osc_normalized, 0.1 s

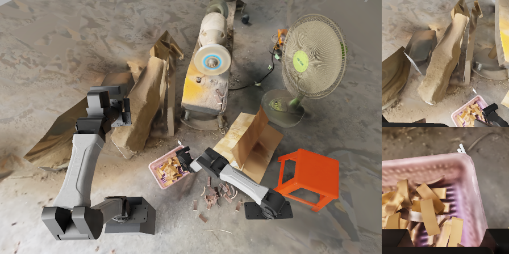R 341 34 62, 49 21 -85, 43 -90 2, 32. L 332 306 700, 74 1 -68, 1 -100 0, 73. Camera -102 47 1402, 49 -3 -87, -3 -100 2

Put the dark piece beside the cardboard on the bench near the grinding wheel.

[-0.025, -0.040, 0.116, -0.017, 0.015, -0.014, 0.14, 0.000, 0.000, 0.000, 0.000, 0.000, 0.000, -0.98]
